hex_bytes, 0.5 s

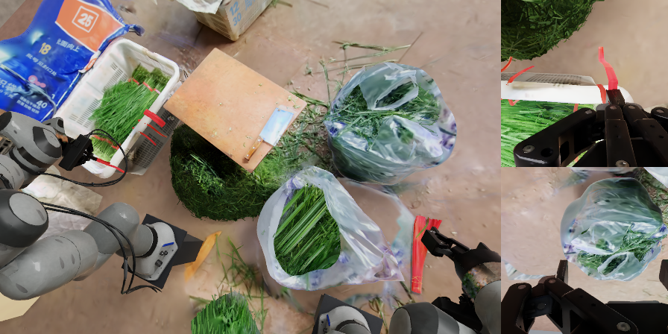R 339 657 3, 19 88 44, -93 1 37, 88. L -783 880 312, 0 100 0, -50 0 -86, 1. Camera 1444, -16 95 27, 99 17 0

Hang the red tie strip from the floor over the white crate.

80080080080080080000086E4988D37FF7F6821FFF
